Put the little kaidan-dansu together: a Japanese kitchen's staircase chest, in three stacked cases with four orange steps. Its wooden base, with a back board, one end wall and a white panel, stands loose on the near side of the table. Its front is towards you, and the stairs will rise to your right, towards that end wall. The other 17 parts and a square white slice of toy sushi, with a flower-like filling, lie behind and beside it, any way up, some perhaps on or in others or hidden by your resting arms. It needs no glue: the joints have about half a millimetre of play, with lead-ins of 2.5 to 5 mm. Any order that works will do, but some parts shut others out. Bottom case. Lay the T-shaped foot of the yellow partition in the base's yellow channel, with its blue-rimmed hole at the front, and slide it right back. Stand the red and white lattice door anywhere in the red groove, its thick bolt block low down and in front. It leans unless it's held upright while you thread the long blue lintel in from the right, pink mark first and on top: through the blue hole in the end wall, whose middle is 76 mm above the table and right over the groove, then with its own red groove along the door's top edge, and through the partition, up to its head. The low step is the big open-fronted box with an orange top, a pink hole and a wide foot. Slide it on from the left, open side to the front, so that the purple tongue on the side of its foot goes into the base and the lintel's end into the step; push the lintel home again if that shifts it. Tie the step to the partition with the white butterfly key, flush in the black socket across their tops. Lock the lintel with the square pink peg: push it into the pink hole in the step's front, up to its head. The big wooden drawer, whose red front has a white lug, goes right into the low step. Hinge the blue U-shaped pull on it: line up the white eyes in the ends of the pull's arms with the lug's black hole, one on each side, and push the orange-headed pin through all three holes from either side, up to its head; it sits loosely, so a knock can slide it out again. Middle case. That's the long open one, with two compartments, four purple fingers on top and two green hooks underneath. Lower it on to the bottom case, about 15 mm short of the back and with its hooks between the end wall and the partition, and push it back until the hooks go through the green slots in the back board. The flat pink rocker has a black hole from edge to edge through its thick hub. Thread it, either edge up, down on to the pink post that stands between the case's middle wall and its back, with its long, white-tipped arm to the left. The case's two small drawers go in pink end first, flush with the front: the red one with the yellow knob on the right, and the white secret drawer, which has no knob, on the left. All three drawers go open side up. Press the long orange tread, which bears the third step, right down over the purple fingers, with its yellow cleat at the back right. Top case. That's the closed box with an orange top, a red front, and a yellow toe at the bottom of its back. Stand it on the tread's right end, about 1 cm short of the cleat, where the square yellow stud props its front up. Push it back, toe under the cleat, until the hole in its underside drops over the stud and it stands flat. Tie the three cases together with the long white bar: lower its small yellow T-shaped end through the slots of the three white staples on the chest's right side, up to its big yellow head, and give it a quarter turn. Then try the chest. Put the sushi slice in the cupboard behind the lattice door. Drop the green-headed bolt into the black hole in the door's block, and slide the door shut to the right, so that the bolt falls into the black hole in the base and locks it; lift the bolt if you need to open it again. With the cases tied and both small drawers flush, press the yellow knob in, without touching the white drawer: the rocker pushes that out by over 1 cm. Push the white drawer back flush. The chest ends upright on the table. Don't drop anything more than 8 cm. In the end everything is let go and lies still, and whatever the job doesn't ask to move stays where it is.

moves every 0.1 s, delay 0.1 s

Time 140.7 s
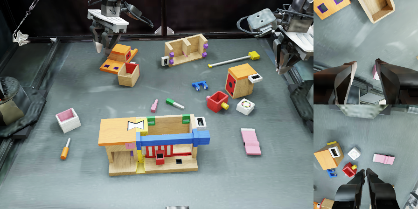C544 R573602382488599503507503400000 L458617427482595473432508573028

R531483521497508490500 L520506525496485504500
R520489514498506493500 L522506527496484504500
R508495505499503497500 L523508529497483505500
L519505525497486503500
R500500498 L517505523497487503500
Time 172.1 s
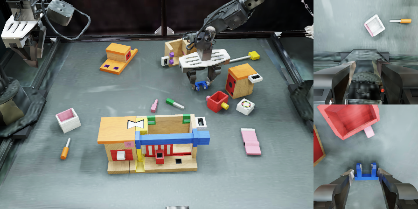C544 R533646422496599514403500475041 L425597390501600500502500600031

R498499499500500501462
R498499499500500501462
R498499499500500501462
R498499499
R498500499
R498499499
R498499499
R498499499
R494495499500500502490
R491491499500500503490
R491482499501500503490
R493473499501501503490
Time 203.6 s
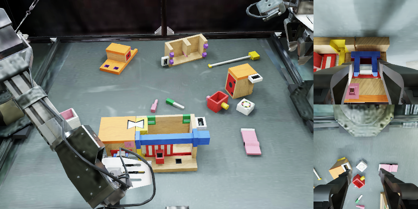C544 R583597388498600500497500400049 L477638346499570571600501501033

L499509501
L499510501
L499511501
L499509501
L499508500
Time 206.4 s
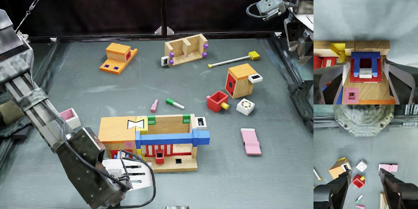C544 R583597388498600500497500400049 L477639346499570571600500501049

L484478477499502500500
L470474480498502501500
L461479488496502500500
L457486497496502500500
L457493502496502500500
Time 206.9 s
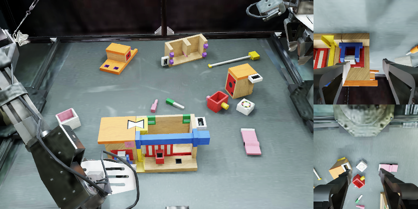C544 R583597388498600500497500400049 L468632340499572570600501501049

L456497503496502500484
L456500503496502500484
L455501503496502500490
L467501501497501500500
L471503504498501500500
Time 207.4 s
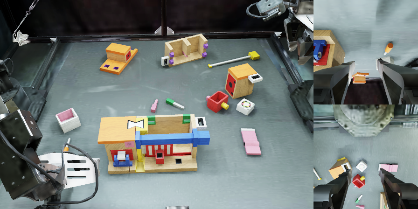C544 R583597388498600500497500400049 L451631342500575566600501499033

L473506506498501500500
L474507506498502500500
L478506504498502500500
L481505503
L487503502
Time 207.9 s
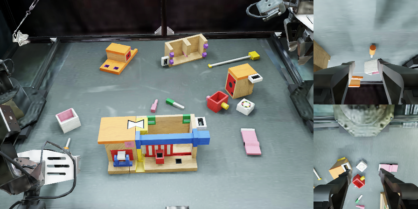C544 R583597388498600500497500400049 L441634345501577564600500498033

L491504503
L494506504
L496507504
L496507504499501500500
L497507505
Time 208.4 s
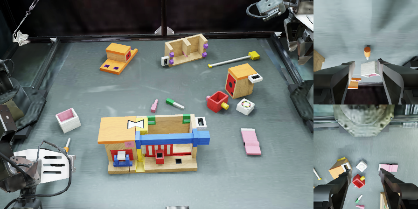C544 R583597388498600500497500400049 L439636347501578563600501498033

L497507506
L498505503
L498503502
hold
hold
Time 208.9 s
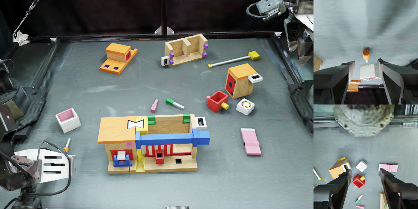C544 R583597388498600500497500400049 L438638348502578562600501497033

hold
L499502502
L499503503502499501500
L499505503
L500507505
L500508506
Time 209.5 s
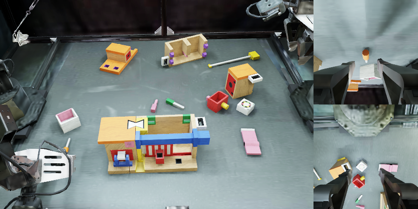C544 R583597388498600500497500400049 L438638348502578563600501497033

L500509507
L500510508
L500509507
L500509507
L499510507
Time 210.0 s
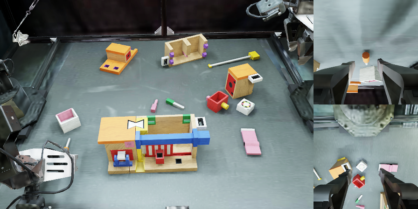C544 R583597388498600500497500400049 L438640350501578563600501497033

L500509507
L500509507
L500509508
L499509508
L499509507
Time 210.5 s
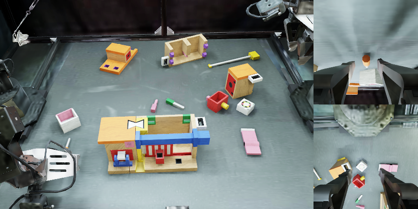C544 R583597388498600500497500400049 L438643352501578563600501497033

L499510507
L499509507
L500508506
L499508504
L499507502501500500500
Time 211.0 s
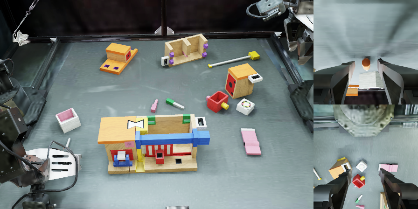C544 R583597388498600500497500400049 L438645354501578563600501497033

L499506500
L498505501
L500500500500500500500
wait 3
L499496500
L499491500
L499495500
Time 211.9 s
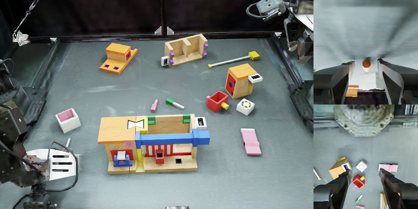C544 R583597388498600500497500400049 L438645354502578562600500498033

L499501499
L499504499
L498504500
L499503501
L498503501
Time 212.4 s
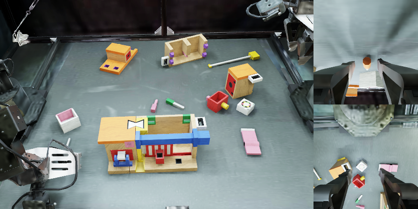C544 R583597388498600500497500400049 L438644353502579562600499498033

L498503501
L498503501
L498502501
hold
hold
hold
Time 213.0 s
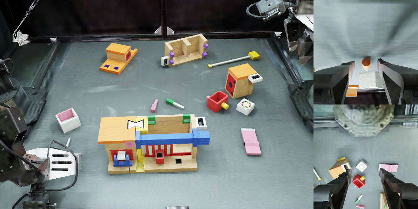C544 R583597388498600500497500400049 L438645354501578562600500498033

L500500500500500500467
L500500500500500500467
L500500499500500500481
L500500499500500500489
L500500500500500500489
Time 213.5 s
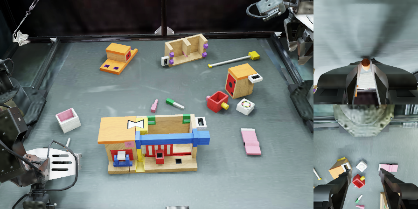C544 R583597388498600500497500400049 L438645354502578562600500498012

L500500500500501500489
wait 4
L502497497499500499490
L504495494498500498490
L504485494498501498490
L504475495498503499490
L503477497499509499490
L502484499500514499490
L502490498501519499490
L503491497501521498490
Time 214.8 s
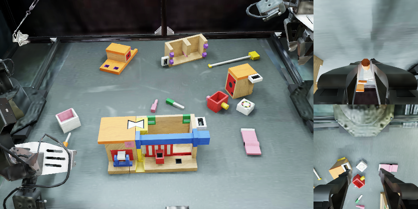C544 R583597388498600500497500400049 L439639353509578562599499486012

L506493495500522498490
L507494495500522498490
L507495495501522498490
L508496494501522498490
L507497494501523499490
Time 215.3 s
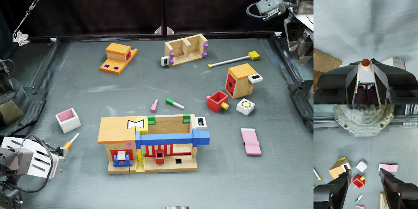C544 R583597388498600500497500400049 L441637352531576557589498454012

L508497494501523499490
L508497494501523498490
L508497493501523498490
L508497492501523498490
L508497493501523499490
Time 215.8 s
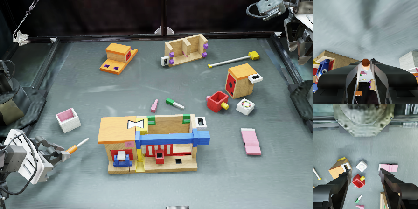C544 R583597388498600500497500400049 L444636349550574545568498427012

L508497493501523499490
L508497493501523499490
L508498493501523498490
L508498494501523498490
L508499495501523499490
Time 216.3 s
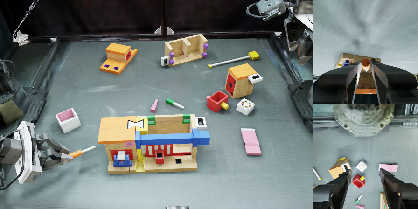C544 R583597388498600500497500400049 L447636346564573527539499408012

L508499495501523499490
L509499497501522499490
L510500499501522498490
L511500501501514499490
L511501502501507500490
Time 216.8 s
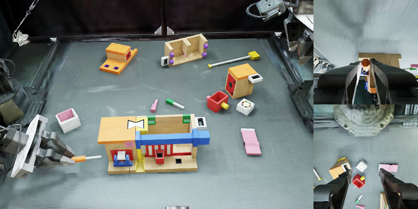C544 R583597388498600500497500400049 L449636344570571504506500400012

L511500502
L511500502
L511500502
L509500501500500499490
L506500500
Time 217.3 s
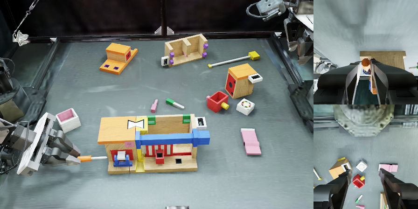C544 R583597388498600500497500400049 L453636344570571501501501400012

L504500500
L503501501
L503501501
L503501501
L503500501
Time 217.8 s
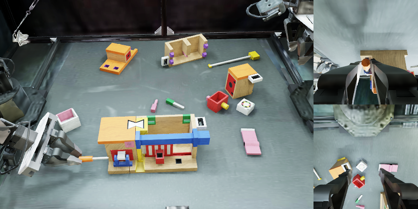C544 R583597388498600500497500400049 L453636344571571501500501400012

L502500500
hold
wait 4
L502500500
L504500500500500502490
L505500501
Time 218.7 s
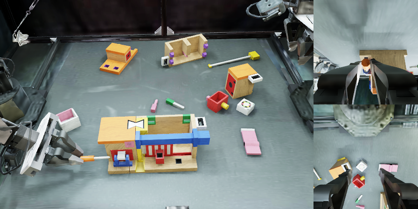C544 R583597388498600500497500400049 L454636344570571501501501400012

L506500500
L503499500
L501499499
hold
hold
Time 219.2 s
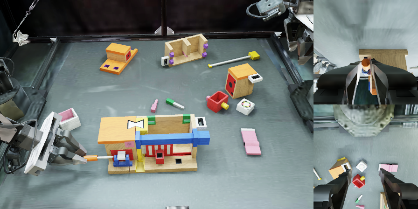C544 R583597388498600500497500400049 L456636344569572501502500400012

hold
hold
hold
L501500500
L503501500
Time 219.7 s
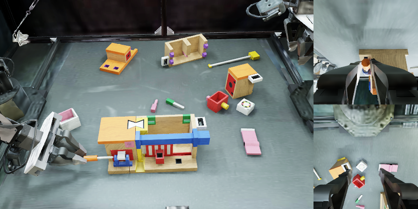C544 R583597388498600500497500400049 L456636344569572501501501400012

L506500500
L508500500
L509500501
L508500501
L508500501
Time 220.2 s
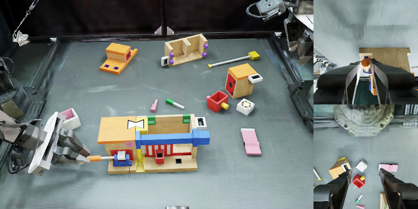C544 R583597388498600500497500400049 L458636344569572501501500400012

L509500501
L508501501
L509500501
L508500501
L508501502
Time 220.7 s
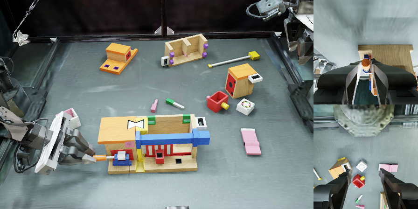C544 R583597388498600500497500400049 L462636344569572501501500400012

L508500501
L509501501
L508500501
L508500502
L507501502
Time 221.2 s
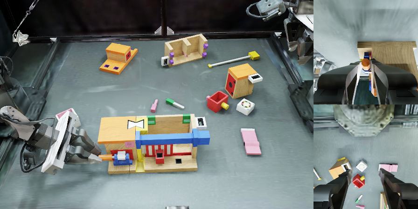C544 R583597388498600500497500400049 L465636345569572501501500400012

L507500502
L507500503
L505500502
L500500500
L500500500
